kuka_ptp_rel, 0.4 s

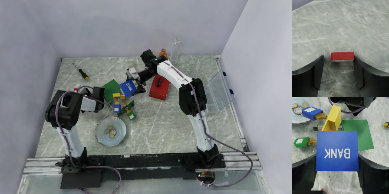R joints 30 132 118 -57 -60 -85, 374 65 151, -30 83 -48, 85 46 27, 74. L joints -13 109 42 13 -63 -49, 363 368 21, 46 81 -38, 86 -50 -3, 62. Camera -175 -1 952, 52 -2 -85, -3 -100 0

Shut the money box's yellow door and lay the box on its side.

R: PTP_REL {A1 0.00, A2 0.00, A3 0.00, A4 0.00, A5 0.18, A6 0.03}
R: GRIP(32.7)
L: PTP_REL {A1 -1.94, A2 -14.47, A3 1.65, A4 -15.01, A5 2.66, A6 0.07}
